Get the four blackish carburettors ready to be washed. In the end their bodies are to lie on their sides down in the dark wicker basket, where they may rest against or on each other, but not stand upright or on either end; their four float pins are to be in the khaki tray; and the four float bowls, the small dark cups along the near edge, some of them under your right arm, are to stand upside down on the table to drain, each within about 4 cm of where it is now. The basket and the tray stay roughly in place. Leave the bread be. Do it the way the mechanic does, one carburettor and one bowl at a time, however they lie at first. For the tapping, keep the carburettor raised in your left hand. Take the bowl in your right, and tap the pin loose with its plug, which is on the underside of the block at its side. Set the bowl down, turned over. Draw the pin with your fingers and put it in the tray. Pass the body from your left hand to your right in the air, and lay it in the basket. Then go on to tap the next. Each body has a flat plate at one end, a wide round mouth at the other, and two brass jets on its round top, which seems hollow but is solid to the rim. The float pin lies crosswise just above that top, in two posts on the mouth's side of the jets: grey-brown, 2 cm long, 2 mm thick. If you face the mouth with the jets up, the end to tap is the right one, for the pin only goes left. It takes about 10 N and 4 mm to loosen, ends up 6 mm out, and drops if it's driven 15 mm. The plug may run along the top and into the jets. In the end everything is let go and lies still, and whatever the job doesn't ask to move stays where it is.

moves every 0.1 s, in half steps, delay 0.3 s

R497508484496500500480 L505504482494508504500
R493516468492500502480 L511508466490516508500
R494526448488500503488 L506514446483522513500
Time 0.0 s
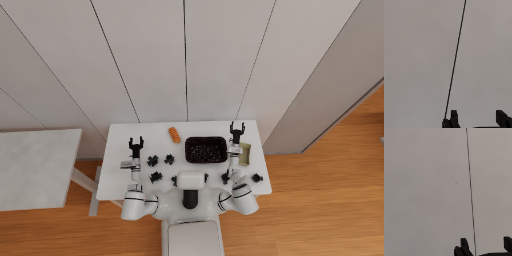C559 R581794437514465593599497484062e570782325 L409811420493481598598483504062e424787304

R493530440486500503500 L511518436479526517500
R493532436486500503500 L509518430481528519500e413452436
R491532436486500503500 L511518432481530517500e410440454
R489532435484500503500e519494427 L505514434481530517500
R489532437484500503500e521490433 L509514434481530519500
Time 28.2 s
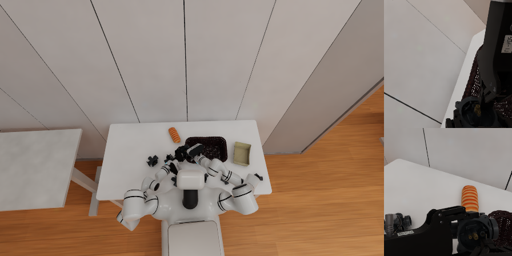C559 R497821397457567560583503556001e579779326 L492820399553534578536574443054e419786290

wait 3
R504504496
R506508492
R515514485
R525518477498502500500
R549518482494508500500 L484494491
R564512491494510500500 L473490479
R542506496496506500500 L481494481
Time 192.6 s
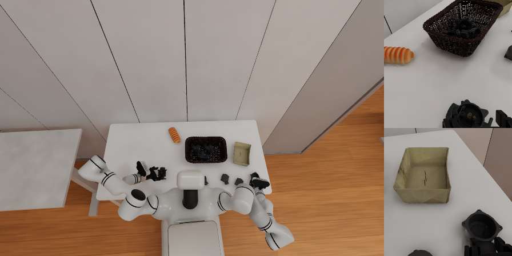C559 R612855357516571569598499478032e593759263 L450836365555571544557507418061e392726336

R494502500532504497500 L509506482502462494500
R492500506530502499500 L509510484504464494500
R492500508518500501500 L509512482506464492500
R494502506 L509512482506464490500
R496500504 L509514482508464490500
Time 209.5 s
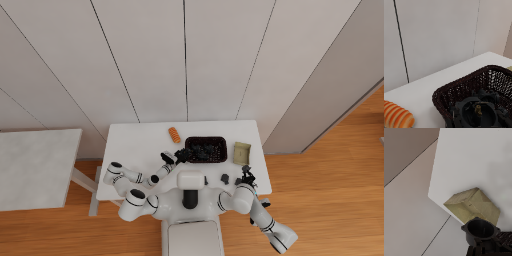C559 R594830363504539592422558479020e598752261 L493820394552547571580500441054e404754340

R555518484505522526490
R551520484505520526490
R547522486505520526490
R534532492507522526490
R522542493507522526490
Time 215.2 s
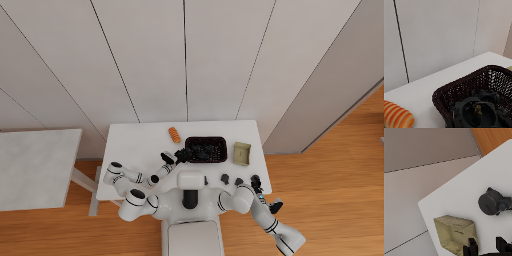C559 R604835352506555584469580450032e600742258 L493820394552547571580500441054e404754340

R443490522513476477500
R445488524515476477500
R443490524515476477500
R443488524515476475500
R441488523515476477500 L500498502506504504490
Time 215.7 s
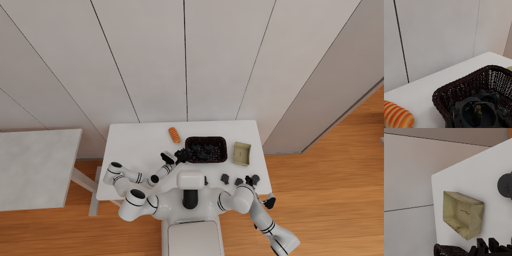C559 R591832357498545589498589455012e596748257 L493820394552547571580500441054e404754340

R441488523515476477500 L498498504512506511490
R441488523513478475500 L498500504515506517490
R439488525513478475500 L500498504517508519490
R437488527513476477500e497522514 L502498504519508519490
R437488527513476475500 L500498508521508521490
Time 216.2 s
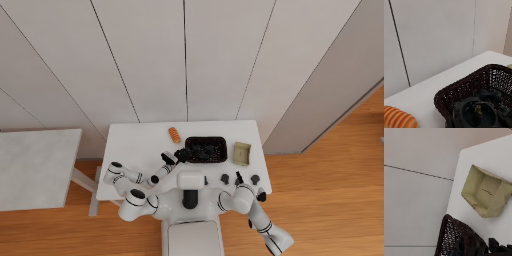C559 R576829363487534593529591470012e593755258 L492820395552546572579508439054e405754340

R435488525511476474500 L502498506519508521490
R435486525511476474500 L502496506519506521490
R437484527509476474500 L500498504519506521490
R437486527507478474500 L502498504519506521490
R435484527507478472500 L500498506519506521490
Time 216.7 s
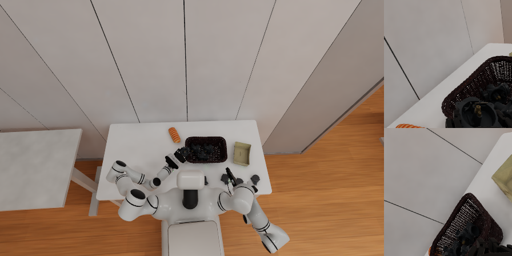C559 R559826369474529592555583490012e592760261 L492820396548542577570534437054e408756342

R435486527507476472500 L502498506519506521490
R437486527507476472500 L500498506519506523490
R439486525505476472500 L502496506517506523490
R439486525503476472500 L502496506517506523490
R439486525503476472500 L500498506517506523490
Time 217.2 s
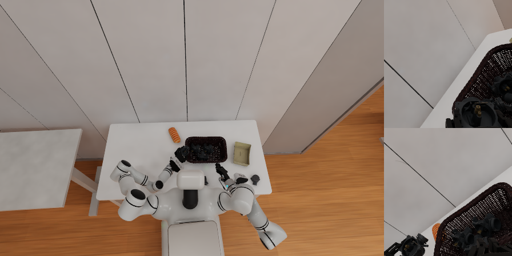C559 R543823376462531587575565510012e592764265 L492820398545538581557558442054e413758344

R439486525503474472500 L500500504515504519490
R441484525503474472500 L498500504513502515490
R441484523503474470500 L500500502508502508490
R441486523501474472500
R441486523501474472500
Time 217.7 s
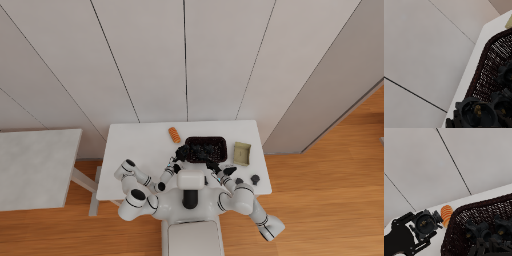C559 R527820382452540578585543530012e594769275 L491819399541534584541576449054e418759345

R441486521503472472500e500522596
R441486519503472474500e493516604
R445486520501476478500
R465488514501484484500
R471494513503488488500
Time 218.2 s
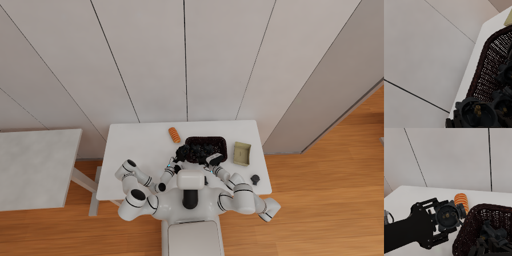C559 R511817388447554565583518552012e596774298 L491819399541533585539578451054e418760345

R473500513501488488500
R473502513500488490500
R481502513500492492500
R490508510500496494500
R490508510
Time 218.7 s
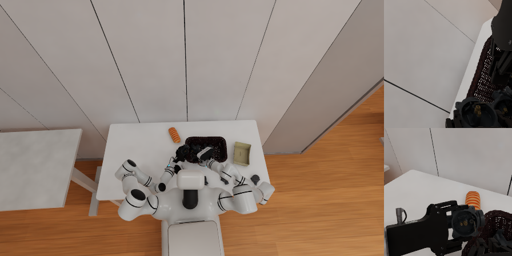C559 R504816391446560559578508562012e594775315 L491819399541533585539578451054e418760345

R492510508
R490508508
R490508508500498498500
R492508508
R496504504
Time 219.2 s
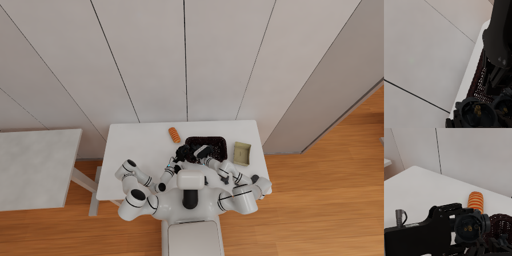C559 R501817394446561558576505565012e592775321 L491819399541533585539578451054e418760345

hold
hold
hold
R494506506
R490510510
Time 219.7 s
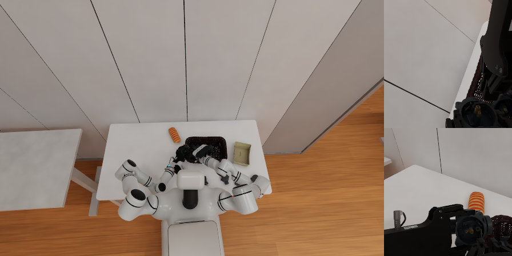C559 R499818395446561558576505565012e590775322 L491819399541533585539578451054e418760345

R492508508
R494506506
R494508508498500498500
R492508510
R494506508
R496506506
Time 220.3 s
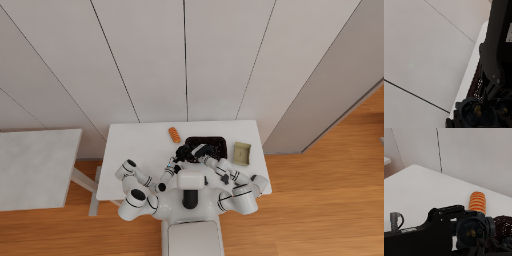C559 R497820397446562557576505565012e589775324 L491819399541533585539578451054e418760345

R494506506
R498504504500500500489
R500502502500500500489 L504498498
hold
hold
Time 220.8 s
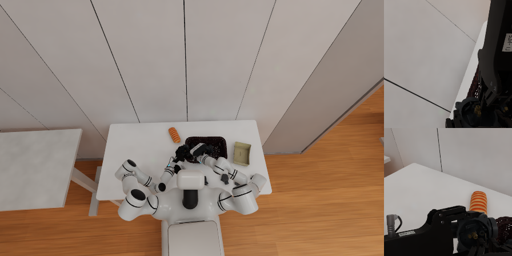C559 R496821398447562557576505565008e587776325 L491819400541533585539578451054e418760345

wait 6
R504504496
R508508492
R519516487
R527520481498502498500
R553520484494510496500 L486492491
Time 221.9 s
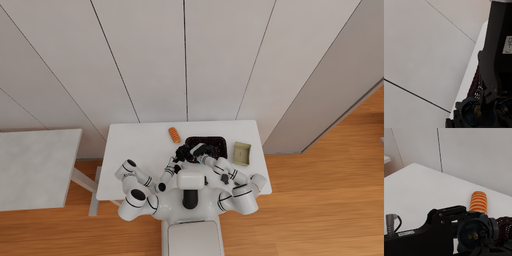C559 R496821398446562557575505565001e587776325 L491819399541533585539578451054e418760345

R570516491492516496500 L475488479
R550506496496510498500 L479496483
R550504498494512498500 L479494487498500504490
R564500503492516498500 L477490483500504508490
R572502505492518498500 L475488483500506508490
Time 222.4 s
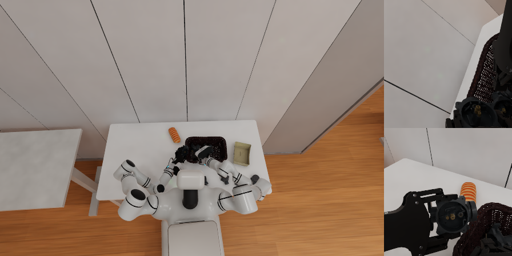C559 R506825395451565559579505561001e592775319 L490817396542533585539578451054e417759345

R572502503492518498500 L478490491501510512490
R574504501492518496500 L482490497503514516490
R572502503492518496500 L486492499501516516490
R572502503492518498500 L488492501501516516490
R574502503494518498500 L486490501503518518490
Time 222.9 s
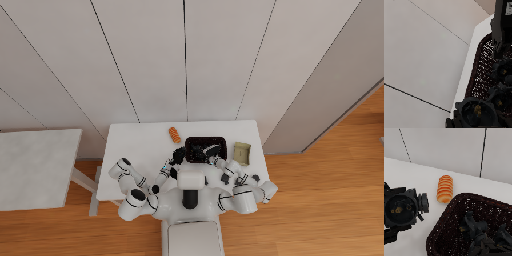C559 R522825397461569561587507548001e598772315 L487814392545535582530581449054e412753346

R574504501494518496500 L486490501503518518490
R572502501494518496500 L486490503505518516490
R572502503494520496500 L486490503505518516490
R572502503494520496500 L484492503503516516490
R570502501494518498500 L486490503505518516490
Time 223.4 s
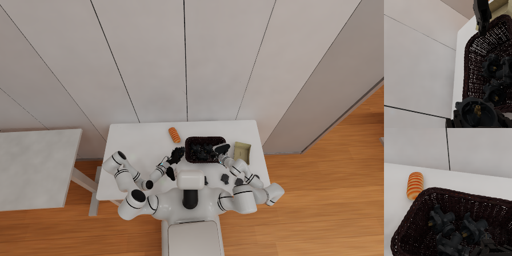C559 R541825399473573562594507533001e603768311 L485811392553541574509584447054e409740349

R574504501494518498500 L486490503505518516490
R576506501496520496500 L484490505505518514490
R574504501496520496500e505496484 L484488505505518514490
R576506501496520496500 L482490507507518516490
R572506501496520498500 L484490507507518514490
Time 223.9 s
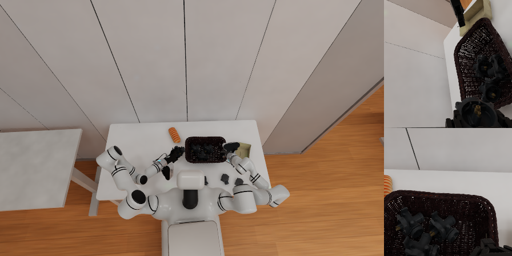C559 R559825400485576563598506517001e606765308 L484809391560545566489586451054e408727350

R570514501496520498500 L484490507507520514490
R570522505496518496500 L482488507509524516490
R550518502496512498500 L482490509509516512490
R542526504498512498500 L482488509509518512490
R548540508498514498500 L482488505509526514490
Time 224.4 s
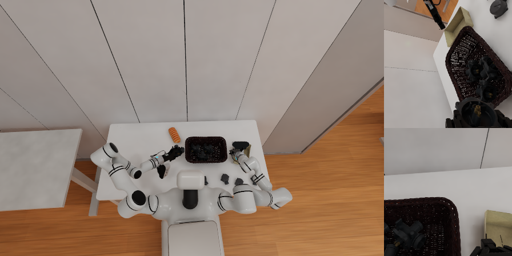C559 R577827402498578563600503499001e607764306 L482806390567550555469586460054e406716349

R554550506498516498500 L477482511515528517490
R552548508498516498500 L478484509515528517490
R544550508498514500500 L482482509513530515490
R540548512500512498500 L481482511515532513490
R525550515500508498500 L483480511518532511490
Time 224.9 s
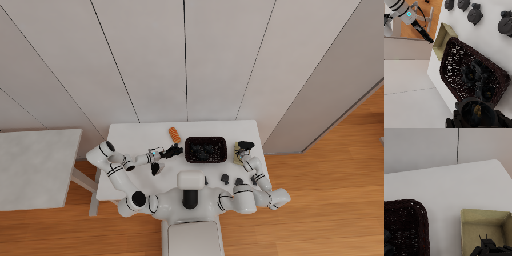C559 R590836405507579561599501487001e605766305 L480802389573553543452585476054e407707346

R513552515 L484482507516530511490
R504530508 L490488508508516506490
R502526506 L494490508508514504490
R500530510 L492490504508518504490e500502500
R498532506 L490488508508518502490e498502500
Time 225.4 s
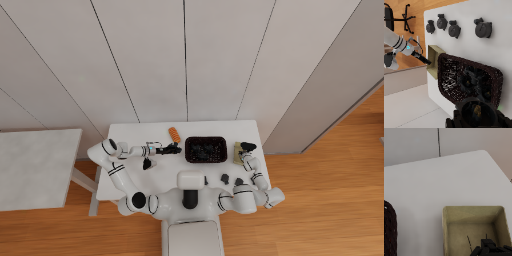C559 R598848408513579560598500479001e601770308 L476799389577557528440580501054e410702347

R498520506 L492490510508510500490
R498516504 L492494508506508502490
R500516504 L492492504506512502490
R498516502 L492490508506512502490
R498514504 L494492508506512500490
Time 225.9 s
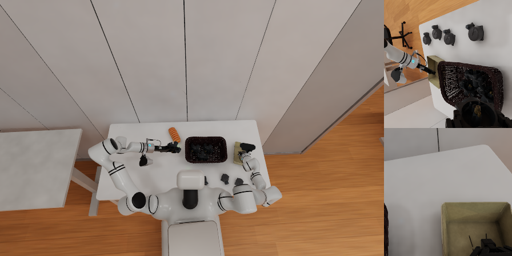C559 R598854410513579560598500479001e599772310 L475796389579558519439578515054e411702347

R498512502 L496494508506508500490
R498506500 L494494506506512502490
L492488504508518502490
L494490508506510500490
L498498508
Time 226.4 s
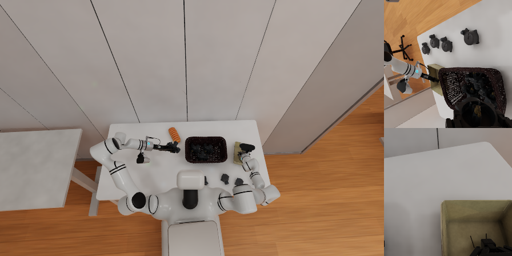C559 R598857411513579560598500479001e598773312 L474795388580559511441576527054e413703348

L498500506
L498498508
L498498508
L498498508
L498498506
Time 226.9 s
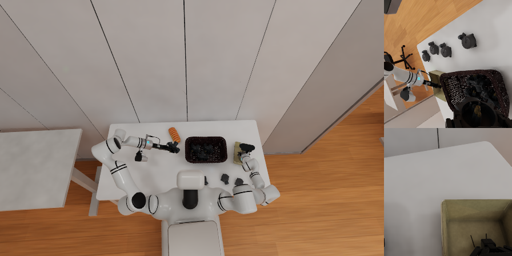C559 R598857411513579560598500480001e597773312 L474794388580559508442575533054e413704349

L498500504
L500500502
hold
hold
R500502500500500500514
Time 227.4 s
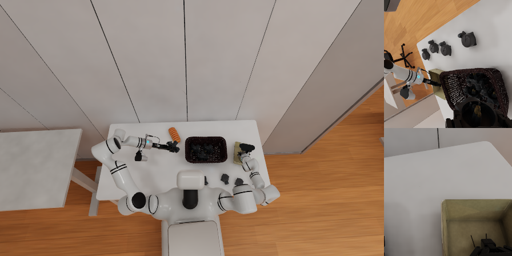C559 R598857411513579560598500480001e597773312 L473794389580559509442575532054e413704349

R500502500500500500513
R502500500500500500509
hold
hold
hold
hold
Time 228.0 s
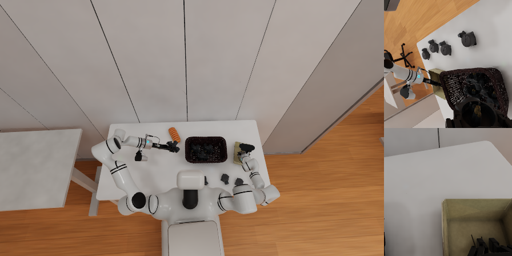C559 R598857410513579560598500480012e598773311 L473794389580559509442575532054e413704349

R498474492
R497446484
R495432482
R493432478500498500500
R491438480
R481444479498490502500
R467444481496482502500
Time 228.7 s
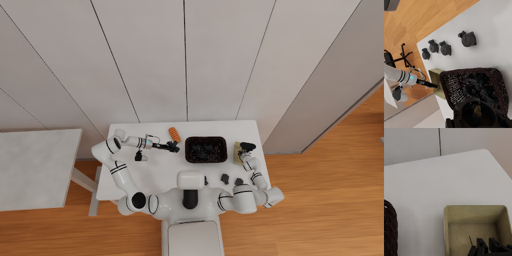C559 R597847408512579560598500480012e602770308 L473794389580559509442575532054e413704349

R469446483498482500500
R461452482500480502500 L504502500
R453456480498478502500 L508506500
R453458484498478502500 L510506500
R446466488500476502539 L514508501
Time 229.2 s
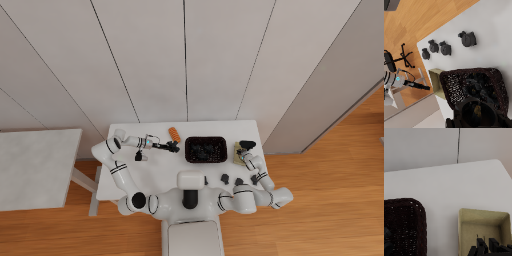C559 R589832404503580560600501493012e609762306 L473794389580559509442575532054e413704349

R439470487500474502539 L516510503
R440474487500476502526 L516508501
R438478489502476502508 L516508501
R433482487502474504500 L516510503
R436482489502476504500 L516510503
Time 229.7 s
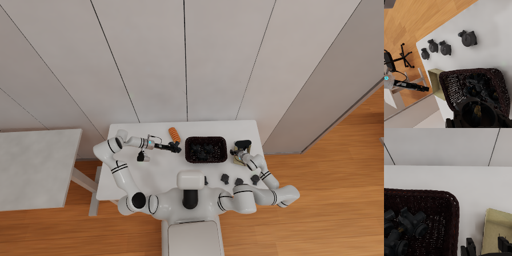C559 R575823399489580558599503515047e613754306 L476796390580559509442575532054e415705350

R438480489504478504500 L514510503
R431480487504476504500 L514510503
R435482487504476504500 L514510503
R434482489504476504500 L516510501
R433482487504476504500 L516512501
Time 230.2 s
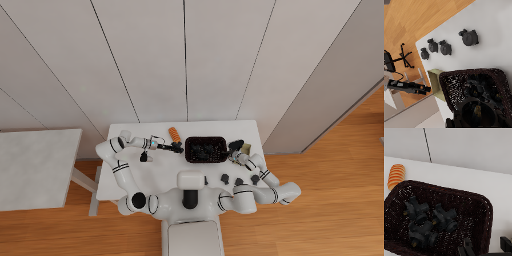C559 R559819396474579556593505536051e614752309 L480799390580559509442575532054e416707352

R434480489506476504500 L514510501
R436480489506476504500 L514510501
R433480487508476504500 L516512503
R435480487508478504500 L516510503
R433482485506478504500 L512508503
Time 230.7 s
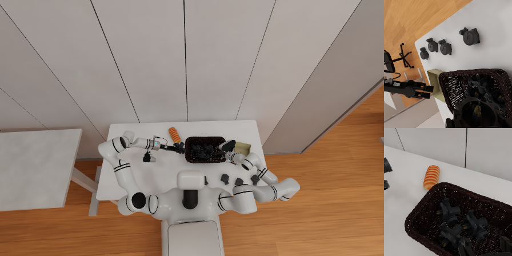C559 R542815393460576552583507555051e614751313 L484801390580559509442575532054e418708353

R429480487508476506500 L510508502
R433480487508476506500 L508506502
R437482487508478506500 L504504502
R432482489510478506500
R437484487508480506500
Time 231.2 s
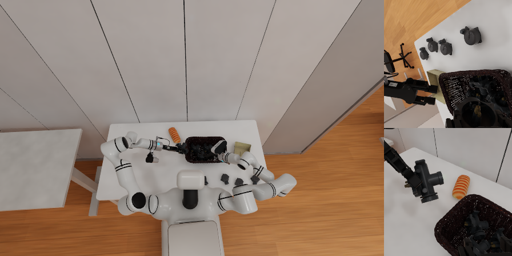C559 R525810390447571547569505572051e612752319 L487804391580559509442575532054e419710354

R444486492508484506500
R452490496506486504500
R458492496504488502500e487502525
R466492499504492502500
R476494499504494502500
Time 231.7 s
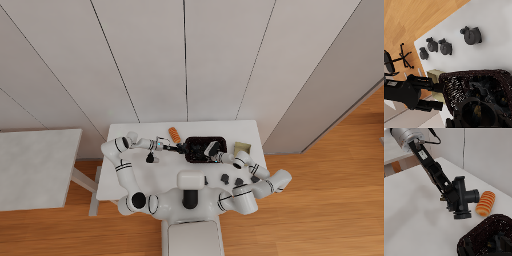C559 R510806387436564541555502583051e609754324 L487804391580559509442575532054e420711354

R480498501
R482500503502496502500
R484502503
R486502503
R484500503
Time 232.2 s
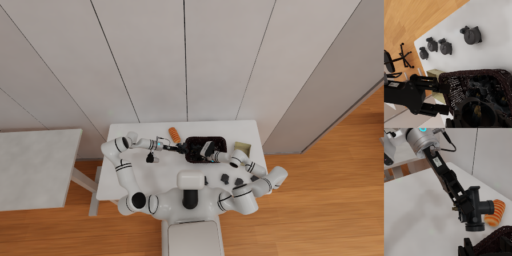C559 R503805387432562539550500587051e606755328 L487804391580559509442575532054e420711354

R486502501500498500500
R492500502
hold
hold
hold
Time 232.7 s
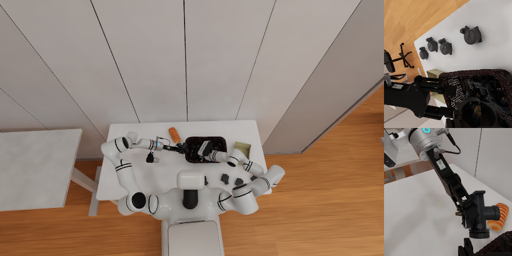C559 R500806388431562538549500587051e604757331 L487804391580559509442575532054e420711354

hold
R490508504
R484516509
R486512505
R488508505
R488510505
R488512505
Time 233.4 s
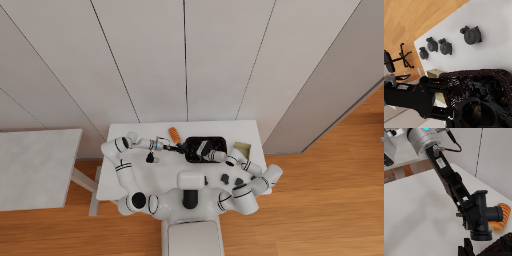C559 R498807389431562538549500587051e602758332 L487804391580559509442575532054e420711354

R488510505
R492506504
R492506504
R490508504
R490508504
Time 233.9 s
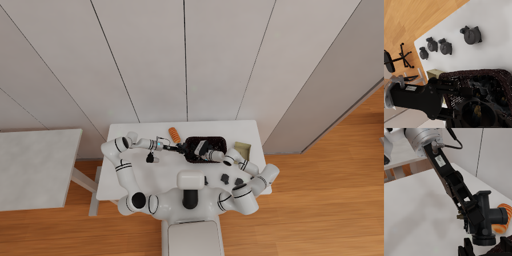C559 R495810390431562538549500587051e599760333 L487804391580559509442575532054e420711354

R494504502500500498460
R498500500500500498460
R500498498500500500462
R500498498500500500466
R500498498500500500466
